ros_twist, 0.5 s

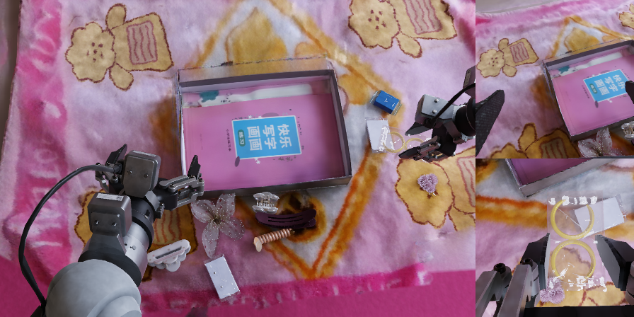R 521 -200 97, 12 41 -91, 96 -28 0, 45. L 430 212 264, 82 -12 -56, -14 -99 0, 100. Camera 94 94 1064, 38 1 -93, 2 -100 0

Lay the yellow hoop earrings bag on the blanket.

right_twist: {linear: {x: 0.115, y: -0.114, z: -0.086}, angular: {x: -0.01, y: 0.00, z: -0.37}}
right_gripper: {position: 0.000}
left_twist: {linear: {x: 0.000, y: 0.000, z: 0.000}, angular: {x: 0.00, y: 0.00, z: 0.00}}
left_gripper: {position: 0.100}
